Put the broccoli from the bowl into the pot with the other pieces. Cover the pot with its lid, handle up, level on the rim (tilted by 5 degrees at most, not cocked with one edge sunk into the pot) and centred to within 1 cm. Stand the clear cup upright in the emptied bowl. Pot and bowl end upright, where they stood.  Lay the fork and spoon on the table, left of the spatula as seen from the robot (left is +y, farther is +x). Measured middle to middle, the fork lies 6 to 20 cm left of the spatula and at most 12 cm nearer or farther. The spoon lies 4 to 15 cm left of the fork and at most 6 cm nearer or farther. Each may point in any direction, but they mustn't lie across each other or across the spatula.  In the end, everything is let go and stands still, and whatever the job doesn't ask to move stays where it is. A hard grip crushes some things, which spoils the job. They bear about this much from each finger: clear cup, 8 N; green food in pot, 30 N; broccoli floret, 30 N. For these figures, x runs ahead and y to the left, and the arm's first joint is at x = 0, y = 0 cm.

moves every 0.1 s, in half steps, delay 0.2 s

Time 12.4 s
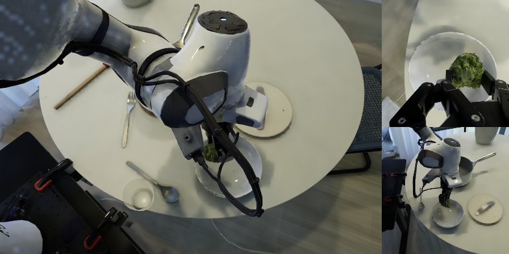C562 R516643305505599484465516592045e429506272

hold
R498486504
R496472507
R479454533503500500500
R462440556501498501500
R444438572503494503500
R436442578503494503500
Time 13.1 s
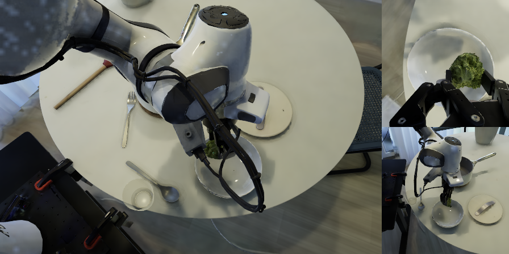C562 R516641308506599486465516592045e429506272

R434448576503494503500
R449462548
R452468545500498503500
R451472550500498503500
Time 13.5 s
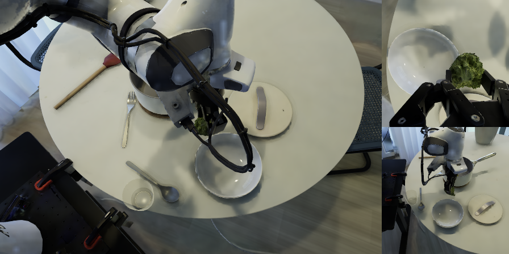C562 R509635322506599489459513590045e424504272

R446472562501496504500
R453474550
R453474553501496501500
R452472554503494503500
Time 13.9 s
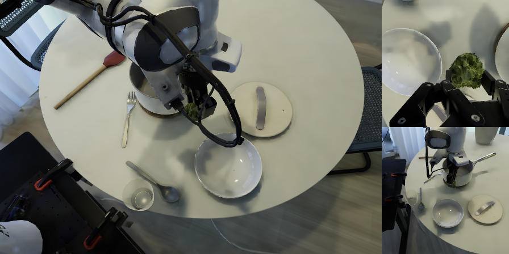C562 R503632331505599491455510588045e422504273

R446472562503492503500
R455474546503494503500
R453474550503492503500
R453474553501490504500
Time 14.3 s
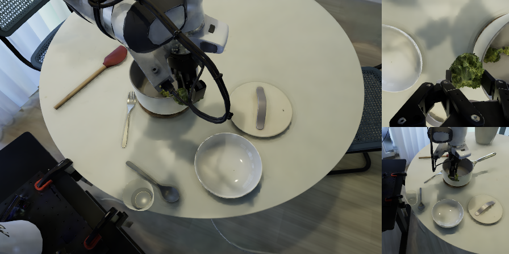C562 R497630341504600494450508586045e420504275

R448472561503486506500
R447472564503486506500
R453476558504486504500
R461480549501488504500
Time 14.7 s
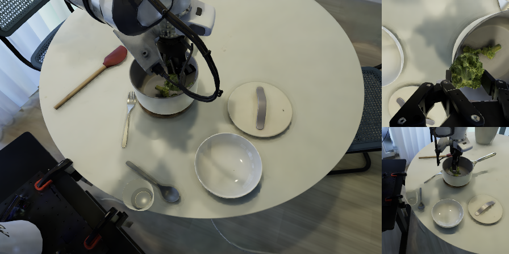C562 R491628351503600497445504583045e419504276

R472486532500490503500
R480488525500492503500
R481492521500494503500
R484494518498496504500
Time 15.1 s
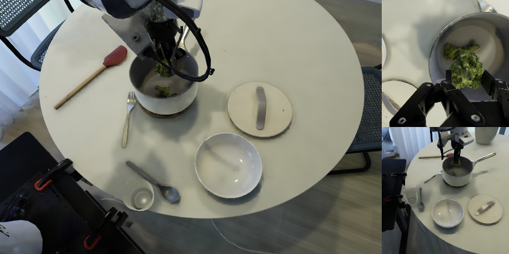C562 R485625359502600499440502580045e418504278

R484494515498496504500
R484494515
R488496511
R488496511497498503500
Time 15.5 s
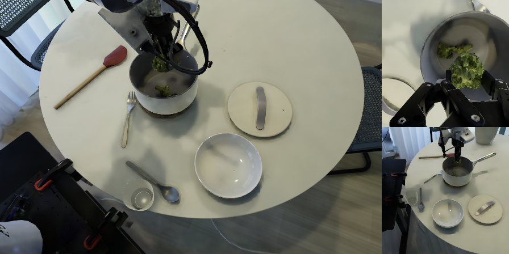C562 R483624363501600501438500578045e418504278

R488496511497498503500
R487496510
R491496505
R493496501
